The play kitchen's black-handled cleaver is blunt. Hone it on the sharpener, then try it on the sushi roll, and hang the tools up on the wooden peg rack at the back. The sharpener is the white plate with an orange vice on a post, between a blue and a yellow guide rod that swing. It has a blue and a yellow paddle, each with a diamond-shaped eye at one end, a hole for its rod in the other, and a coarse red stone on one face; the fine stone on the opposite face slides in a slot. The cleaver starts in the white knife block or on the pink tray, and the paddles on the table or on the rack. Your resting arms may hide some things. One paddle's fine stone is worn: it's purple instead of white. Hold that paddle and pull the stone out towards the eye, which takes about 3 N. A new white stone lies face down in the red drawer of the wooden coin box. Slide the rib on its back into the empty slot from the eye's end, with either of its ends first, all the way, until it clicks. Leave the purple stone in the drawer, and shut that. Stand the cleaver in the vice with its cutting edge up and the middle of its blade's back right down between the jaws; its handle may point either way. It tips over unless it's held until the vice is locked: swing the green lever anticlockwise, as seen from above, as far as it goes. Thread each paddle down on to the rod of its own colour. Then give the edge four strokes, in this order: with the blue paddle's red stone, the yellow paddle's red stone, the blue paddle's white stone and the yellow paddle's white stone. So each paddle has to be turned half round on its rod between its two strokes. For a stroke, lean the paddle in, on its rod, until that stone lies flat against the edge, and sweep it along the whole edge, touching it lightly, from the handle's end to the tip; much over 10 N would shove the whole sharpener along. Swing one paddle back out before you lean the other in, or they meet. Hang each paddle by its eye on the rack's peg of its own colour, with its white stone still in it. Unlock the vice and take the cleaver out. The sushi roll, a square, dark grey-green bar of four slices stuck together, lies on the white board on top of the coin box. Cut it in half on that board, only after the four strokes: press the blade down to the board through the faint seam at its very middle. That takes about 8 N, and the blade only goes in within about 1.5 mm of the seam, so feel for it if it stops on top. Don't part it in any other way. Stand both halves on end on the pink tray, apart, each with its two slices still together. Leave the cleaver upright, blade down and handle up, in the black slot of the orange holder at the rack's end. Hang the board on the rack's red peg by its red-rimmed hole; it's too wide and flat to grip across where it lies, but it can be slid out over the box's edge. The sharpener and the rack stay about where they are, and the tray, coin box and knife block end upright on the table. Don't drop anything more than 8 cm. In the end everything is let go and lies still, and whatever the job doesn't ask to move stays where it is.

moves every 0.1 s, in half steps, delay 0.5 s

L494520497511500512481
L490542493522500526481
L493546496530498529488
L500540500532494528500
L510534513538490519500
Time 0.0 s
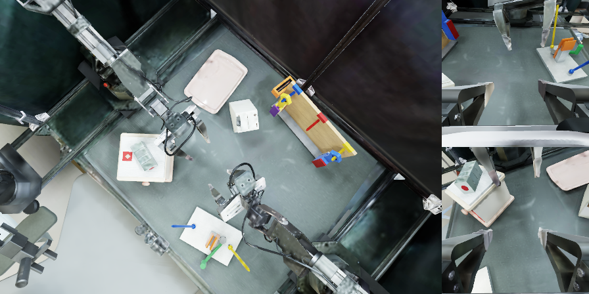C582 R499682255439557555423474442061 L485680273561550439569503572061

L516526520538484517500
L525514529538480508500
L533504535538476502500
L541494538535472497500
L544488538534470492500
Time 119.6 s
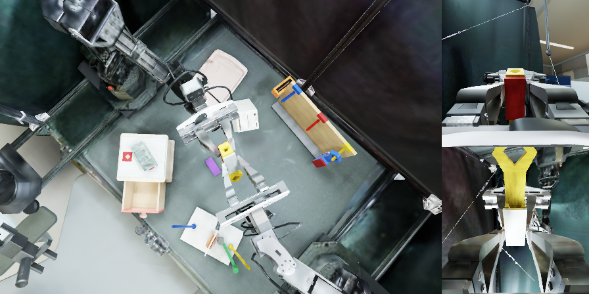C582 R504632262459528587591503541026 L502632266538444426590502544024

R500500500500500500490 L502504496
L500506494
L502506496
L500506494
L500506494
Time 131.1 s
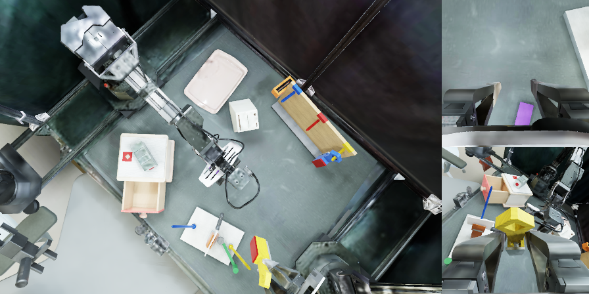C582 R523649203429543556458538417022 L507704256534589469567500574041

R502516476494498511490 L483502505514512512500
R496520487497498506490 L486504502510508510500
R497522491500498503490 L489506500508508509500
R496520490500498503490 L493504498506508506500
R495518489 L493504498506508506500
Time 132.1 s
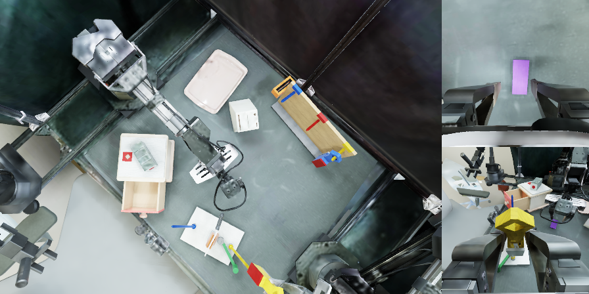C582 R526653192417534545451497413022 L494710264505600497582498558041

R497510494 L502494490
R497510494 L502494490
R497510494 L504494490
R496506496 L503496492
R497504497 L500496494
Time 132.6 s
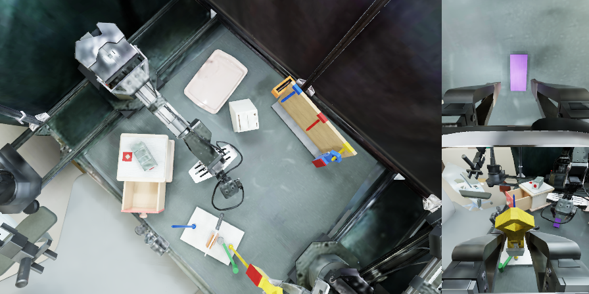C582 R526655191417533544451494413022 L493711266501600500583499555041

hold
hold
hold
hold
R497504500
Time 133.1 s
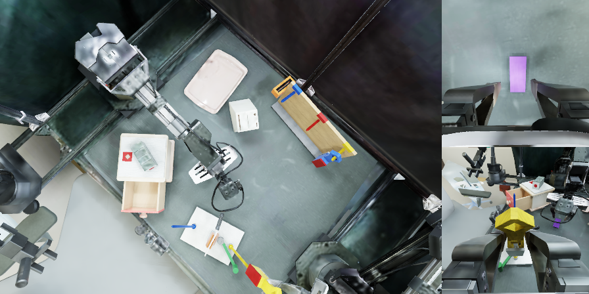C582 R525656190417533544452496412022 L493711265502600500584499555041

R493508498499500501490
R493510498
R494512503
R496514504
R497510506
R497510506
R496512507
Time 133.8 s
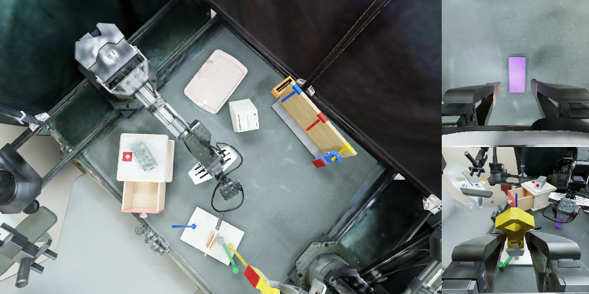C582 R525657189416533543453496412022 L493711264502600499584499555041

R497510506
R496512507
R496512507
R494512508
R494510508499500499490
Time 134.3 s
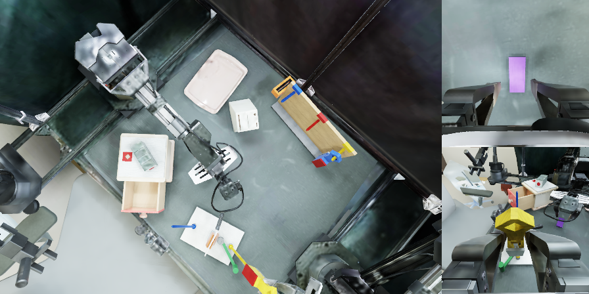C582 R523659189416533543453496412022 L493711264502600499584499555041

R493512507497500497490
R494512508
R493514507
R493514507499500496490
R493512507
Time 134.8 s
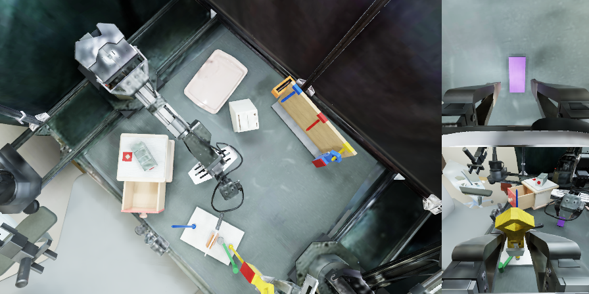C582 R522662190416533543453496412022 L493711264502600499584499555041

R494512508
R493512507499502499490
R494512506
R496512507
R497514506
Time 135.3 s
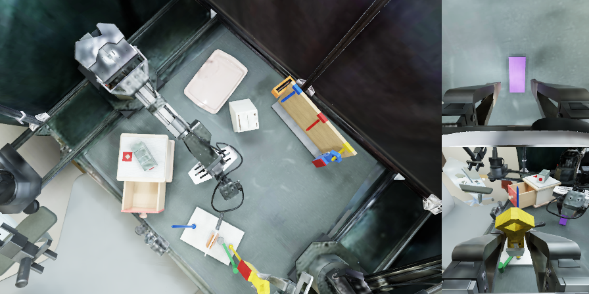C582 R520664191416535542453495412022 L493711264502600499584499555041

R498514507
R497514506
R497514506
R498514504
R500500500500500500490
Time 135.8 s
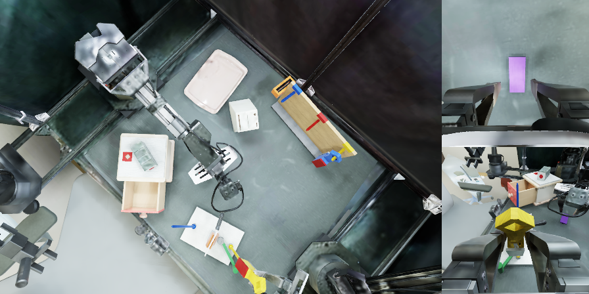C582 R519668192417536542453496412022 L493711264502600499584499555041

R500500500
hold
hold
hold
R498504504497502497490
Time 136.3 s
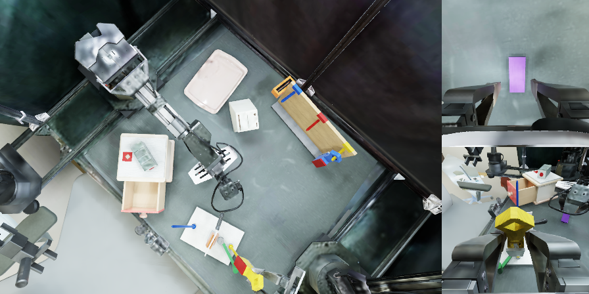C582 R518670192417536542453496412022 L493711264502600499584499555041

R497508506494502494490
R494508508494502494490
R493506510494502494490
R493500507
R496496504
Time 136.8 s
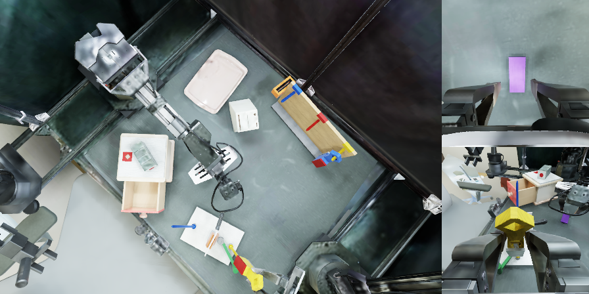C582 R518670192417535543453496412022 L493711264502600499584499555041

R497496503
R499496501
R499494501
R497494500
R499496501
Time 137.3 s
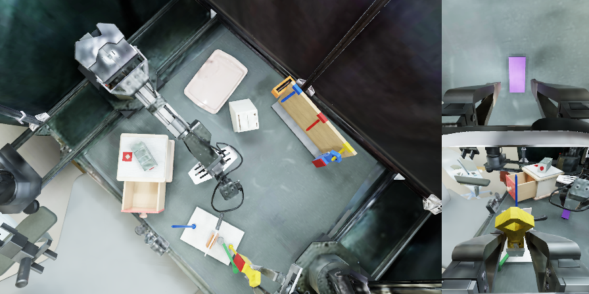C582 R517672193418540542453496412022 L493711264502600499584499555041

R499496501
R499496501
hold
hold
hold
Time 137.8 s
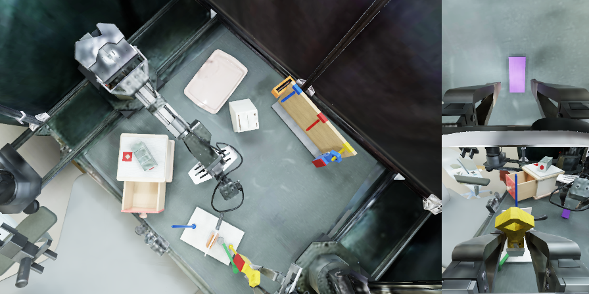C582 R517672193419540542453496412022 L493711264502600499584499555041

hold
R509502495504500507490 L500518500
R517506489508500514490 L497534497
R516510488507498510529 L497546500
R510510490506498503529 L493552504
R506510500503500500524 L491538505
R506512500501500499506 L491524505
